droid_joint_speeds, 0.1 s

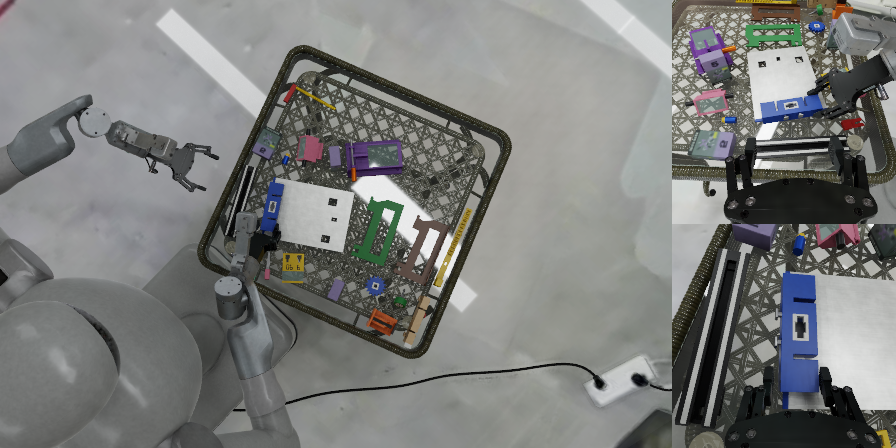R joints 16 23 -60 -110 47 49 -42, 385 30 39, 63 33 -70, 57 -81 13, 43. L joints 8 63 2 -111 -38 20 -53, 381 197 182, 36 -79 -50, -91 -41 -1, 69. Camera 414 -191 1491, 7 7 -99, 71 -70 0

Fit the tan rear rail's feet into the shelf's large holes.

[0.00, 0.00, 0.01, 0.00, 0.00, 0.00, 0.00, 0.27, 0.00, 0.00, 0.00, 0.00, 0.00, 0.00, 0.00, 0.00]
